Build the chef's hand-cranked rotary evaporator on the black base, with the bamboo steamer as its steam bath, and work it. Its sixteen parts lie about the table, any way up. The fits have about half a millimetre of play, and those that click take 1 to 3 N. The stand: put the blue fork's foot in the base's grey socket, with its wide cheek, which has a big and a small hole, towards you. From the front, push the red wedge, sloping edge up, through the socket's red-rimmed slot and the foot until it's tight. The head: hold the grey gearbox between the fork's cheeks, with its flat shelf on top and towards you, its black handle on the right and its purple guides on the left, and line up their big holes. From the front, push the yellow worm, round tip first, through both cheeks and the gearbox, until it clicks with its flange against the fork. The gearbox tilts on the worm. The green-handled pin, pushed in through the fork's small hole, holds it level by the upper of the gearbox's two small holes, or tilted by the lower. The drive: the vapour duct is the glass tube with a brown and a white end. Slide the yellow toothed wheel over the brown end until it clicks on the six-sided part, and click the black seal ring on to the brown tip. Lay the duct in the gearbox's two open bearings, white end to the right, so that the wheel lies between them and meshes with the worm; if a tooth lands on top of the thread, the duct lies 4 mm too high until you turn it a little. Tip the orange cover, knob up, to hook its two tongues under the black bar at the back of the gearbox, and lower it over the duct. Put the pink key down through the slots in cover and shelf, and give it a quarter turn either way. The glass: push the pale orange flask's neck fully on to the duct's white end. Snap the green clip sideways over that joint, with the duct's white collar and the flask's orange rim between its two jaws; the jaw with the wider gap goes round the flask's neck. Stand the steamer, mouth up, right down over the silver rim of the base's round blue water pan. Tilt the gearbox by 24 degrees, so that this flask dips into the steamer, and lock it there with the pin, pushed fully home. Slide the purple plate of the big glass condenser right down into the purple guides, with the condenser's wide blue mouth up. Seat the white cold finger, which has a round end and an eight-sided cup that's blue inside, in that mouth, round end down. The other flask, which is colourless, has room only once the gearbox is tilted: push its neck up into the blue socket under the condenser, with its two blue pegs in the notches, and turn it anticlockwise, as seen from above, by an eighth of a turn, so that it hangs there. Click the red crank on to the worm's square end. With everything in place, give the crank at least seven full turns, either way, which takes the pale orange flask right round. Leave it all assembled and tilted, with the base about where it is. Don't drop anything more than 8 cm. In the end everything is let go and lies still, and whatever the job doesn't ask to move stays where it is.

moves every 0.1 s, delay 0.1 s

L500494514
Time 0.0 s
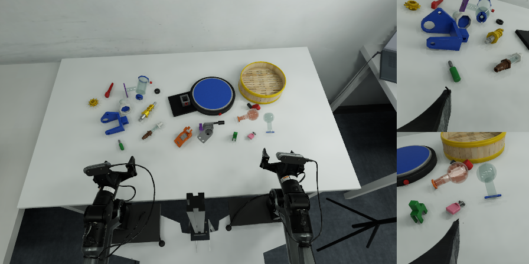C562 R570706335503543590599510493100 L420705327501543590597479509100

L499489528
L499485531
L500481529504500500500
L500484525503501500500
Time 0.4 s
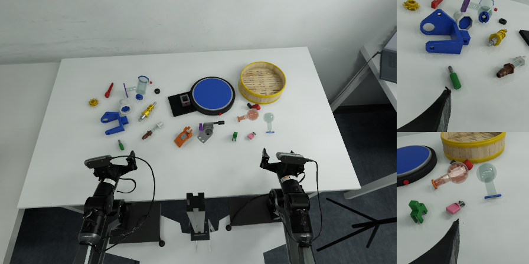C562 R570706335503543590599510493100 L420703334500545589597480510100

L500487520
L499489516
L499491513
L500492511
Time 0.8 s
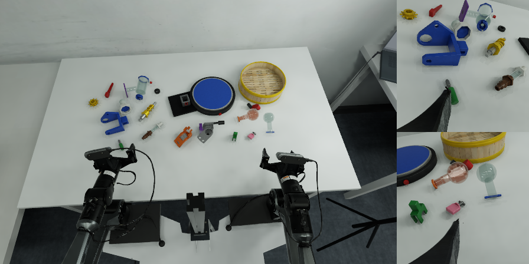C562 R570706335503543590599510493100 L420701339500545589598481510100

L499493509
L498494508501500499500
L495497506500499499500
L493499504499498500500
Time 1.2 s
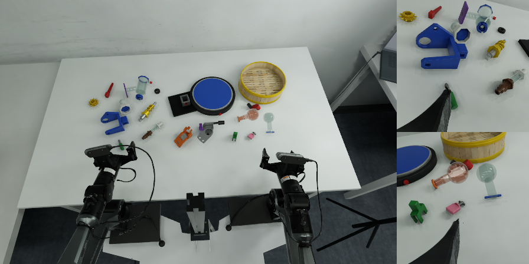C562 R570706335503543590599510493100 L419701340500546589598481510100

L492498504
L492497504500498501500
L493495504501498501500
L494493505503498500500
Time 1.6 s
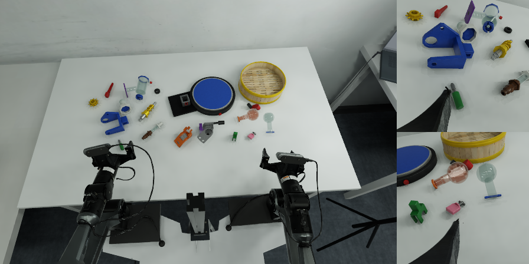C562 R570706335503543590599510493100 L417701341496547588598483514100

L496492506503499500500
L498491507504500500500
L501491506504501499500
L503491506504502499500
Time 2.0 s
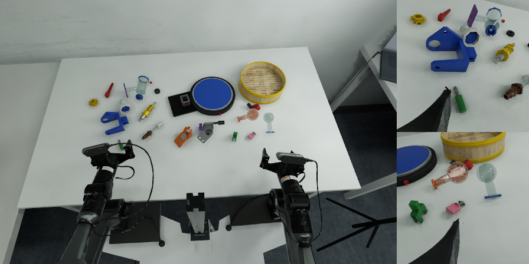C562 R570706335503543590599510493100 L416700342495545589597483514100

L505492506503503498500
L507494505502504498500
L502489510501503499500
L497484515501501501500
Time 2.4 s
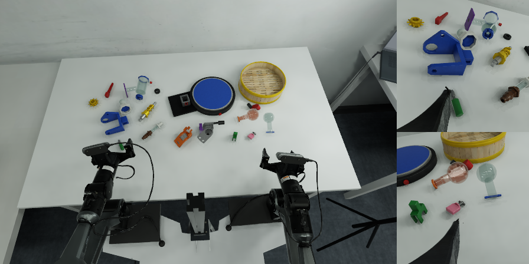C562 R570706335503543590599510493100 L417699343496544590597482513100

L480470522500495506500
L465461525499490511500
L456454524495488514500
L454452522492489515500
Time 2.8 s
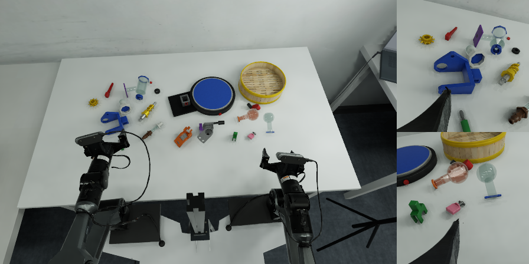C562 R570706335503543590599510493100 L410689349487543589597488520100

L462451519487494513500
L469451518484498512500
L488452518485508508500
L501453518486515505500
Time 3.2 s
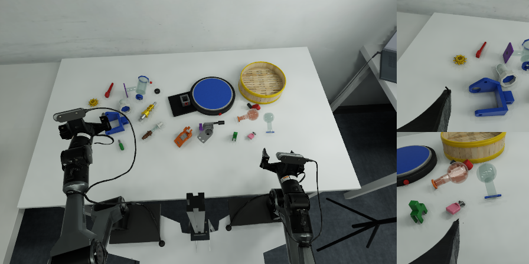C562 R570706335503543590599510493100 L396669356473553581596508527100

L510467519488521504500
L513480520488522505500
L509504520487521506500
L503520521485519507500
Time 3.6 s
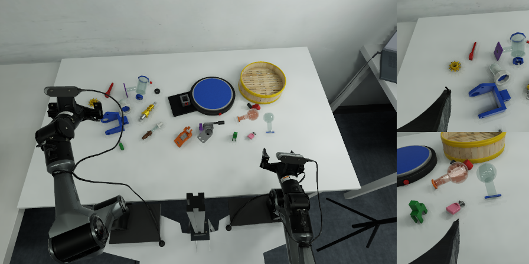C562 R570706335503543590599510493100 L398661362487563577599516503100

L499531520484519507500
L497533520484519507500
L497534519485519506500
L497534518486520505500
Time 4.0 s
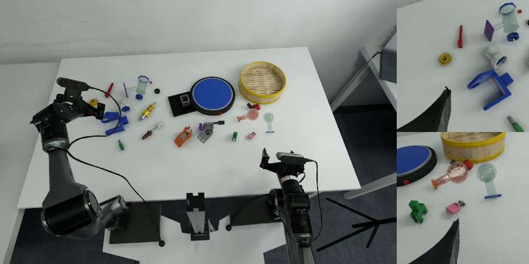C562 R570706335503543590599510493100 L397670368496575566596521482100

L497535516487520504500
L498535516488521503500
L499536514489522501500
L500537513489523500500
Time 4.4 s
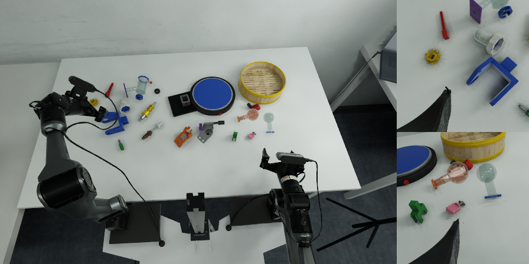C562 R570706335503543590599510493100 L395683373506584553588521458100

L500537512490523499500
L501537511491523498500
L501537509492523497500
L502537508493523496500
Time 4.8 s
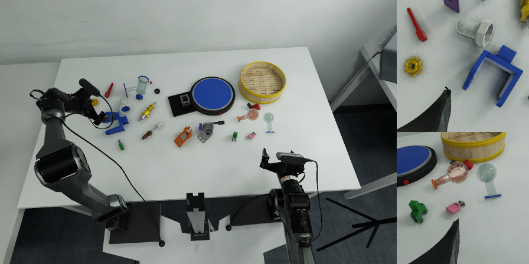C562 R570706335503543590599510493100 L394697377519590538573513433100

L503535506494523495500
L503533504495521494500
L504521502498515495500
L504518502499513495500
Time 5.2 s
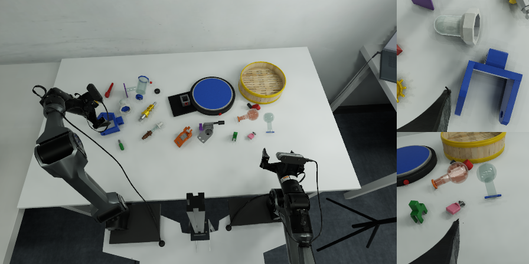C562 R570706335503543590599510493100 L394707378529591528558507419100

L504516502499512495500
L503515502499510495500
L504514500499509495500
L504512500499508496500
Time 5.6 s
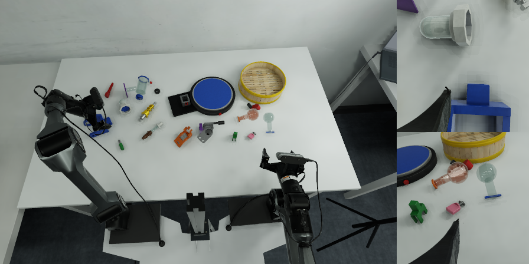C562 R570706335503543590599510493100 L394714379536590523547504412100

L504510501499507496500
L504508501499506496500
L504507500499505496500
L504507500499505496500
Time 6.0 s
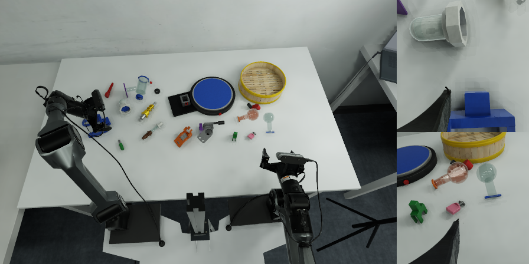C562 R570706335503543590599510493100 L394717379539590520541502409100

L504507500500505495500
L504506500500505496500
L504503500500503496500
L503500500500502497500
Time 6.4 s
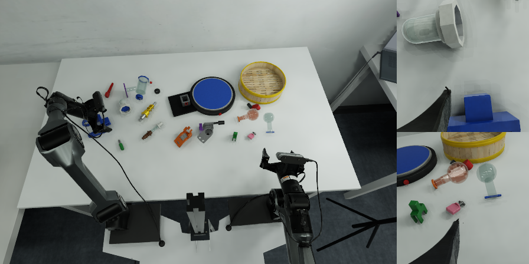C562 R570706335503543590599510493100 L394720379542589518537501407100

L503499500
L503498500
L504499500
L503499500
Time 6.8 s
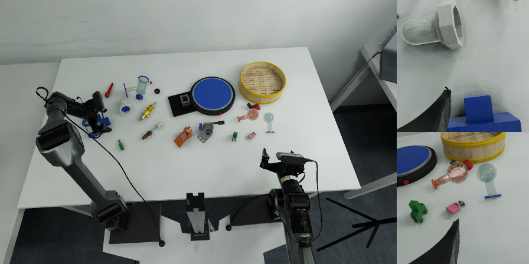C562 R570706335503543590599510493100 L394719379543588518536501407100

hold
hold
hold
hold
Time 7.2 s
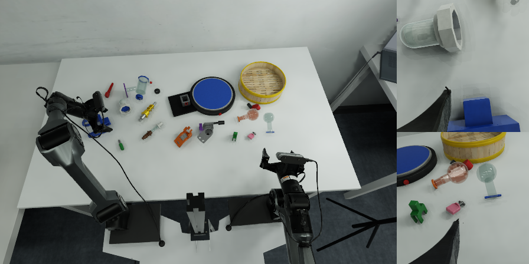C562 R570706335503543590599510493100 L395719379544588517536500407100

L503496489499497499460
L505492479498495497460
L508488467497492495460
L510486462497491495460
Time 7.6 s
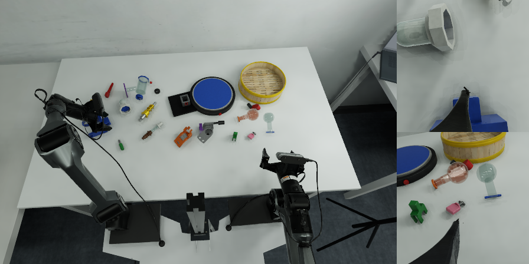C562 R570706335503543590599510493100 L396718374546587518539498408055

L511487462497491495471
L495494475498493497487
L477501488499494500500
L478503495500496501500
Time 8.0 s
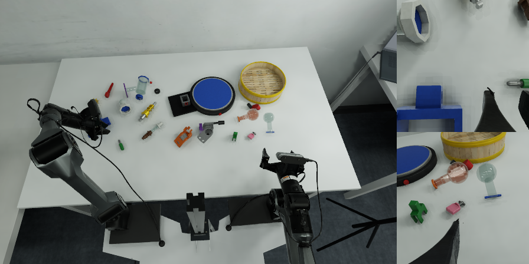C562 R570706335503543590599510493100 L397715365548585520546494412027

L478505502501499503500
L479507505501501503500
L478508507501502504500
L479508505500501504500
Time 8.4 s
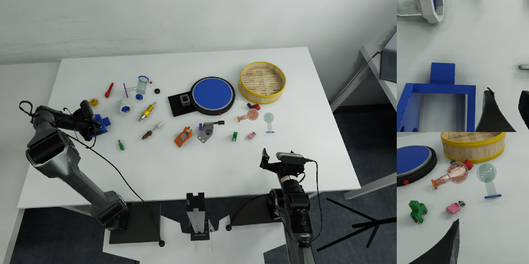C562 R570706335503543590599510493100 L388716366546586523549497413026

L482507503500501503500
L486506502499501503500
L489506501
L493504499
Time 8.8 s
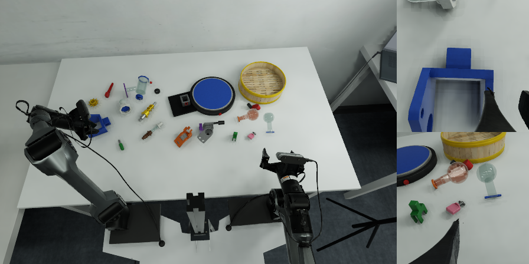C562 R570706335503543590599510493100 L384718368544587523549498413026

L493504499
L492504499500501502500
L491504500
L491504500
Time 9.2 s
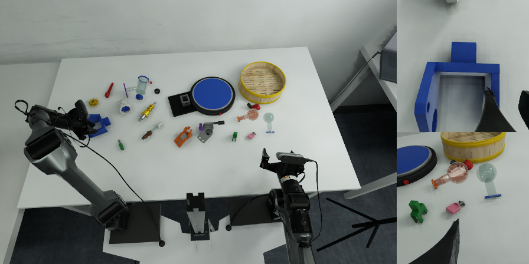C562 R570706335503543590599510493100 L382719368544587523548499412026

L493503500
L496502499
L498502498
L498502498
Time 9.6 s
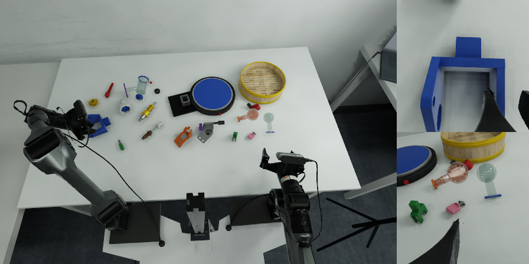C562 R570706335503543590599510493100 L380719369543587523548499412026

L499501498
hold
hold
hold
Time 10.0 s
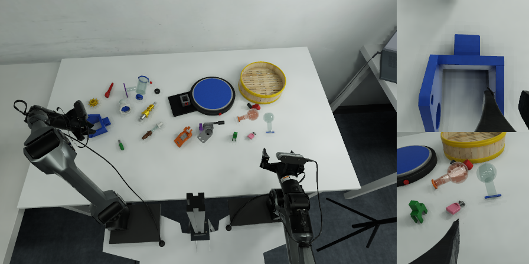C562 R570706335503543590599510493100 L380720368543588522548499412026

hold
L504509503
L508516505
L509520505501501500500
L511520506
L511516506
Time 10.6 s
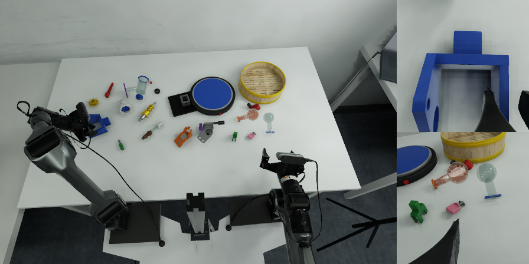C562 R570706335503543590599510493100 L381724368542588522547499412026

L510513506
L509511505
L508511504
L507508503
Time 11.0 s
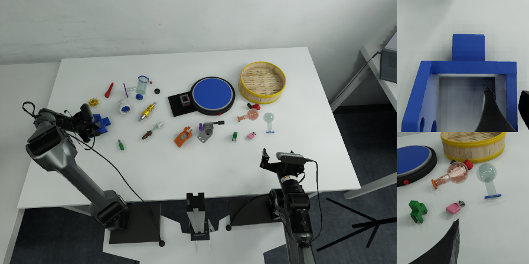C562 R570706335503543590599510493100 L382727370542588522547500412026

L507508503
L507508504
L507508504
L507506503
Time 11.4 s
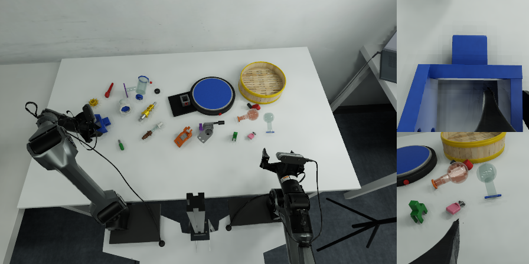C562 R570706335503543590599510493100 L383729370542588522547499412026

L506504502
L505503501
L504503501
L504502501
